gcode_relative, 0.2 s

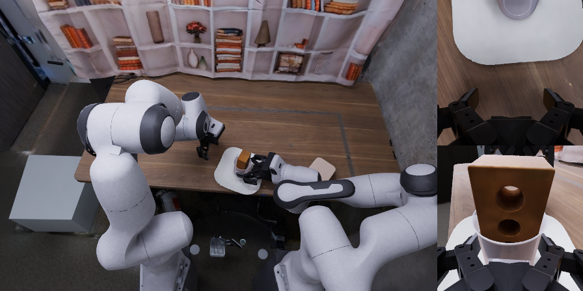R 395 -27 56, 34 85 -40, 93 -37 0, 73. L 467 113 55, -11 -23 -97, -92 40 1, 85. Camera -169 48 1094, 54 3 -84, 7 -100 1

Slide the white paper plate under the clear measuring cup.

T1 G91 G1 X-0.5 Y-2.4 Z1.0 A0.0 B0.0 C0.0 S85.0
T2 G91 G1 X0.0 Y0.0 Z0.0 A0.0 B0.0 C0.0 S84.9
